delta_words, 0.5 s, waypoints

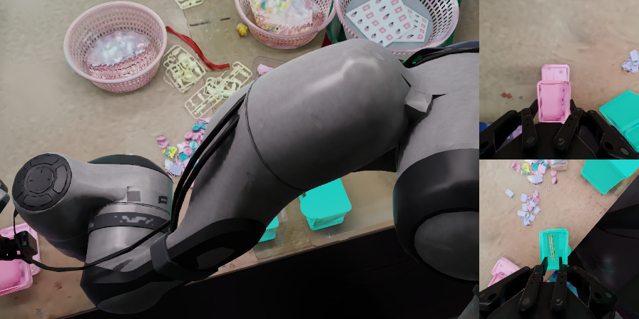R -226 848 212, -2 100 1, 80 2 -59, 28. L -421 896 212, 0 100 0, 96 0 28, 71. Camera 955, 0 90 43, 100 0 0

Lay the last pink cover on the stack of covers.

R left 3 near 4 tipright 1 L down 1 away 1 tipaway 0 close 40
